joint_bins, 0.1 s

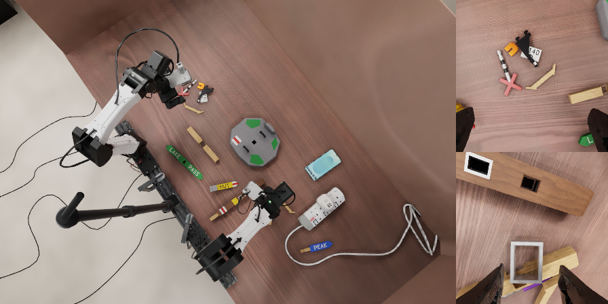R joints 6 95 57 -42 -3 -104, 314 -212 52, 16 6 -98, 93 31 18, 43. L joints 18 71 69 -67 13 29, 267 309 210, 40 -9 -91, -19 -98 1, 97. Camera 181 -132 1406, 8 12 -99, 81 -58 0

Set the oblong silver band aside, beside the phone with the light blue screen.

128 129 128 129 128 128 111 128 128 128 128 128 128 255
